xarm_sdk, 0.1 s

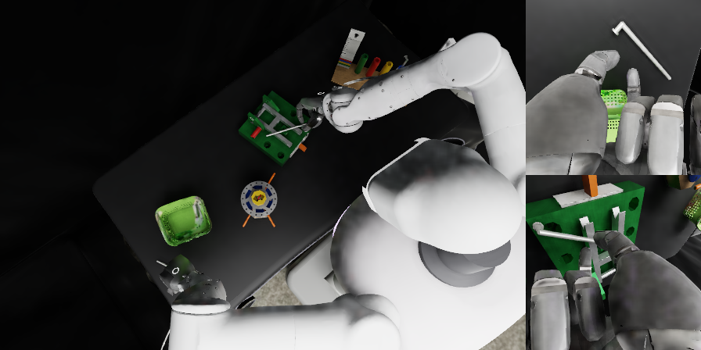R 465 -67 103, -13 38 -92, -86 42 30, 14, tips -40 -84 193, -38 -105 193, -22 -78 94, -2 -80 88, 17 -86 79. L 306 498 52, -10 18 -98, 87 49 0, 21, tips -50 81 189, -49 110 189, -27 82 91, -7 83 86, 12 89 76. Camera 222 258 1208, 16 -11 -98, -59 -81 -1
right.set_servo_cartesian([465.5, -66.7, 102.9, 162.1, 15.5, -120.9])
right.set_gripper_position(128)
right.move_thumb(-40.2, -84.3, 192.8)
right.move_index(-37.9, -105.1, 192.5)
right.move_middle(-22.4, -78.3, 94.1)
right.move_ring(-2.3, -79.9, 88.4)
right.move_little(16.7, -85.5, 78.7)
left.set_servo_cartesian([306.4, 498.1, 52.1, 179.7, -11.9, 119.1])
left.set_gripper_position(184)
left.move_thumb(-49.8, 81.3, 189.1)
left.move_index(-48.9, 110.2, 189.4)
left.move_middle(-27.3, 81.9, 91.0)
left.move_ring(-7.3, 83.3, 86.2)
left.move_little(12.1, 88.7, 76.0)

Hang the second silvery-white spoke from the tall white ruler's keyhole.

right.set_servo_cartesian([471.3, -71.5, 100.6, 172.0, 8.4, -105.8])
right.set_gripper_position(146)
right.move_thumb(-40.0, -84.9, 192.6)
right.move_index(-37.9, -105.0, 192.5)
left.set_servo_cartesian([306.4, 498.2, 52.1, 179.8, -11.9, 119.0])
left.set_gripper_position(203)
left.move_thumb(-49.8, 81.4, 189.1)
left.move_index(-48.8, 110.1, 189.4)
